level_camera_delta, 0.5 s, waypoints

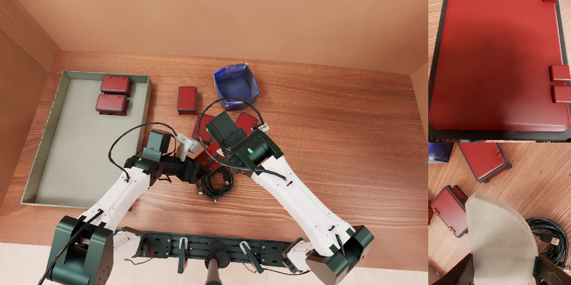R 68 679 214, 2 94 35, 49 30 -82, 45. L -31 781 180, 80 60 5, 54 -68 -49, 72. Camera 893, 1 94 33, 100 -1 0

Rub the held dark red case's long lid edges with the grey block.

R565522506491503504455 L474478513507479514458
